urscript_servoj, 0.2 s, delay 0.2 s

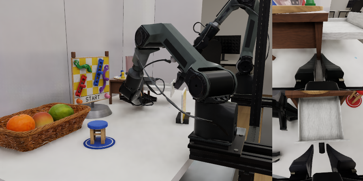R joints 11 83 -28 -7 12 5, 280 -244 94, 43 11 -90, 26 -97 1, 40. L joints -33 150 -89 62 -44 -34, 408 -124 22, 24 -88 -41, -97 -26 0, 11. Camera -123 877 282, 48 -86 -18, -87 -49 0
servoj([0.2004, 1.4552, -0.4972, -0.1264, 0.2021, 0.0950]) # right
rq_move(154) # right
servoj([-0.5730, 2.6205, -1.5599, 1.0742, -0.7654, -0.5854]) # left
rq_move(227) # left

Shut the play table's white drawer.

servoj([0.1823, 1.4585, -0.4891, -0.0629, 0.1968, 0.0215]) # right
rq_move(255) # right
servoj([-0.5730, 2.6206, -1.5600, 1.0744, -0.7654, -0.5819]) # left
rq_move(255) # left
